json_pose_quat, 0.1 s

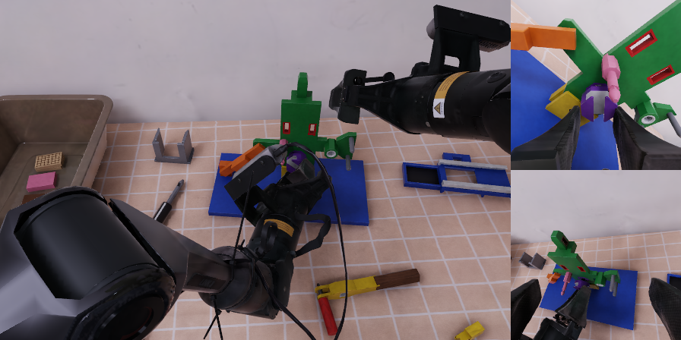R 418 -123 223, 75 28 -60, 12 -95 -28, 99. L 455 -38 63, 94 -29 -17, -6 -65 76, 31. Camera 14 18 543, 68 2 -73, -1 -100 -3
{"right": {"position": [0.418, -0.123, 0.223], "rotation": [0.157, -0.893, 0.005, -0.421], "gripper": 0.099}, "left": {"position": [0.455, -0.038, 0.063], "rotation": [0.359, 0.734, 0.218, 0.533], "gripper": 0.031}}

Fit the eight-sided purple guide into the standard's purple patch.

{"right": {"gripper": 0.100}, "left": {"position": [0.463, -0.038, 0.064], "rotation": [0.359, 0.735, 0.217, 0.533], "gripper": 0.020}}
